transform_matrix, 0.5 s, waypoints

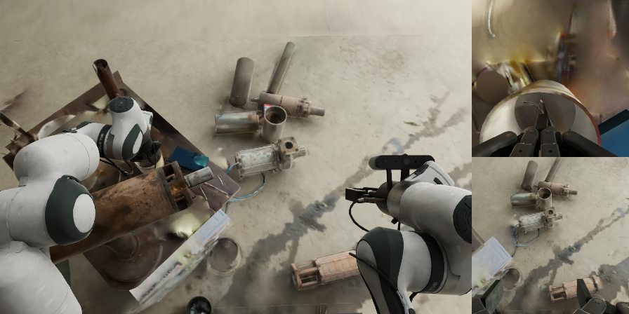R 348 -364 390, 47 1 -88, -2 -100 -2, 89. L 623 284 45, 0 1 -100, 54 -84 -1, 2. Camera 71 -13 1158, 44 -3 -90, -3 -100 1
right matrix: 0.884 -0.018 0.466 0.348 -0.027 -1.000 0.014 -0.364 0.466 -0.025 -0.884 0.390; gripper: 0.089
left matrix: 0.845 0.536 -0.003 0.623 0.536 -0.844 0.006 0.284 0.001 -0.007 -1.000 0.045; gripper: 0.002

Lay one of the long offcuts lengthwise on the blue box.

left matrix: 0.847 0.532 -0.002 0.624 0.532 -0.847 0.007 0.287 0.002 -0.007 -1.000 0.089; gripper: 0.014
